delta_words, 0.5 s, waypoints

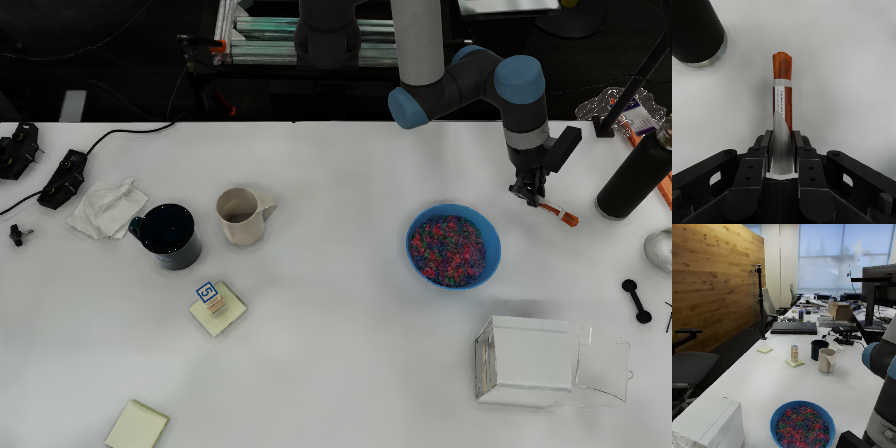R 390 1006 577, 33 91 -26, -62 0 -79, 18. Camera 1060, 0 89 45, 100 0 0

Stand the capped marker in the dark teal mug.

R left 17 up 102 near 13 tipleft 1 close 17
